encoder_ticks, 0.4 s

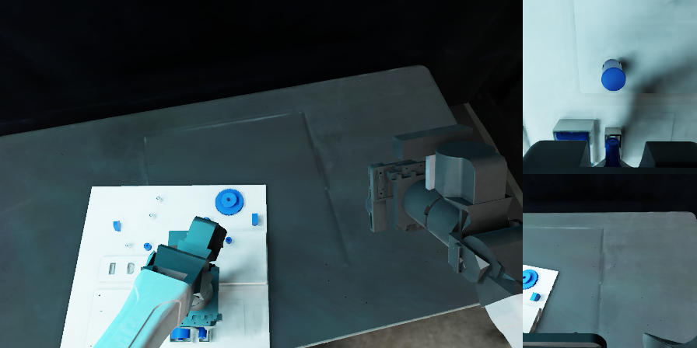R joints -1 73 70 -41 -1 0, 335 -253 218, 72 0 -69, -1 -100 -1, 73. L joints -31 105 71 -55 0 -20, 239 90 40, 1 -2 -100, -19 -98 2, 11. Camera 145 9 794, 44 -11 -89, -22 -98 1
2038,2874,2850,1578,2041,2049,73,1696,3243,2858,1419,2053,1826,11

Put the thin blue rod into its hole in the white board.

2038,2874,2850,1578,2041,2049,73,1694,3239,2852,1420,2050,1825,0
